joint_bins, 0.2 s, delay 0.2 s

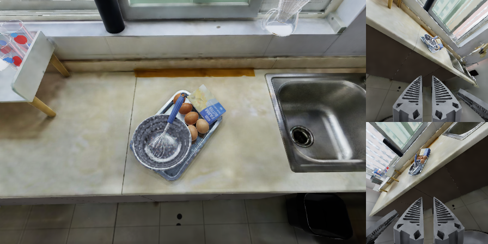R joints -75 -20 -11 -145 81 -35 -53, 454 -42 85, 73 34 -59, -12 -78 -61, 32. L joints 72 -2 -27 -141 -70 78 18, 466 170 82, 74 -41 -54, 1 -79 62, 31. Base. Camera 681 28 560, 46 0 -89, 0 -100 0

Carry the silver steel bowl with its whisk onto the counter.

128 128 128 128 128 128 128 68 128 128 128 128 128 128 128 64 136 128 128
